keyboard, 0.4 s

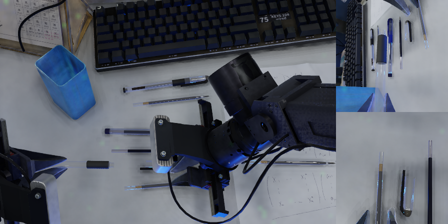R -25 687 309, -67 74 -5, -7 0 100, 18. L -186 618 296, 69 47 55, -3 78 -63, 10. Camera 715, -5 85 52, 100 6 0

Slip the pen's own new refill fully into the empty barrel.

R> f11 L> x10
